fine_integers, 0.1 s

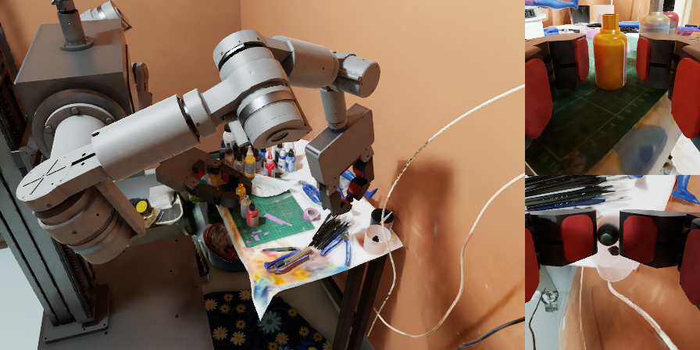R 602 -165 140, 31 11 -94, 87 37 33, 2. L 348 65 33, 69 -72 -8, -73 -69 -5, 58. Camera 139 -895 884, 22 75 -62, 96 -27 0
60176,-16525,13973,16125,24263,3989,238,34841,6487,3254,18221,-8341,17106,5806

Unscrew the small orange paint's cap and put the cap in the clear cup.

63483,-20110,12221,17183,23730,3889,0,34305,7163,4234,18178,-8321,17181,5902
